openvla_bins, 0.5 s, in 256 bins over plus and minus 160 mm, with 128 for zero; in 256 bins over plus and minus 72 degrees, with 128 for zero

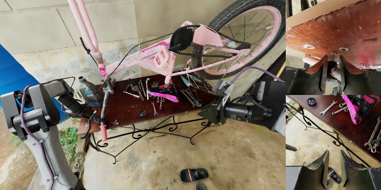R 255 70 464, -64 -12 76, 66 -60 46, 23. L -300 138 647, 39 70 59, 24 -70 67, 24. Camera 558, -7 -69 -72

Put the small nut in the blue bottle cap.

133 135 138 127 131 128 68 128 128 128 128 128 128 74
